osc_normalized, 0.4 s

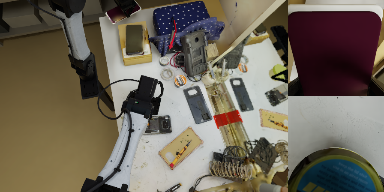R 227 127 43, 14 33 -94, 90 -43 -1, 75. L 221 557 102, -2 -2 -100, 37 -93 2, 73. Camera 185 -47 743, 6 27 -96, 98 -21 0

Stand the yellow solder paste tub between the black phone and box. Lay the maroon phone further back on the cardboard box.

[0.056, 0.202, -0.071, -0.001, 0.005, 0.002, -0.23, -0.024, 0.115, -0.098, -0.020, 0.003, -0.387, -0.20]
